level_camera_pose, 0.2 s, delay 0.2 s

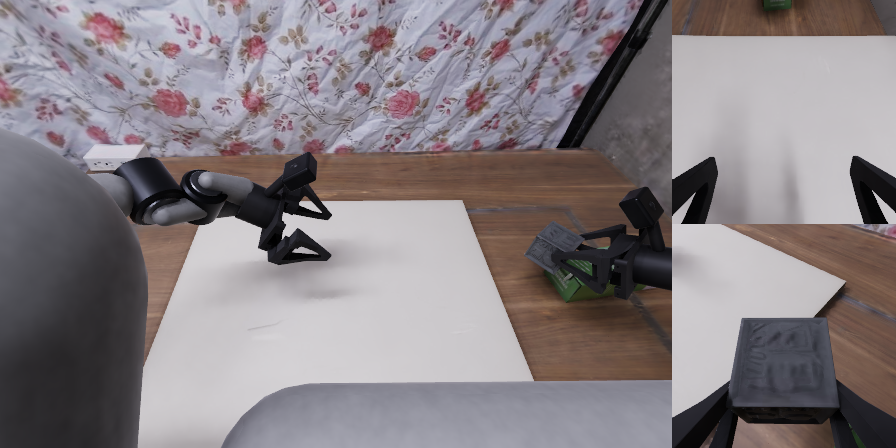R 376 418 347, -57 48 67, 77 1 64, 53. L -20 388 357, 84 55 0, 0 0 -100, 84. Base. Camera 557, 0 72 70, 100 0 0
R594604337443548567577501564053 L495597339584555500500500400084 B500500500

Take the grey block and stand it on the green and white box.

R621607335470549582594501534043 L495597339584555500500500400085
